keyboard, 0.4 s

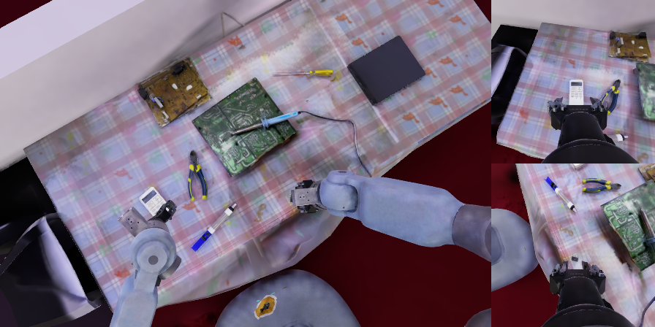R 169 1048 25, -18 98 -2, -11 0 99, 43. L -254 1003 -19, -23 94 25, 75 0 67, 88. Camera 1089, 1 99 13, 100 -1 0

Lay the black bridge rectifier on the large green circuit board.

R> a1 f13 x1 L> x2
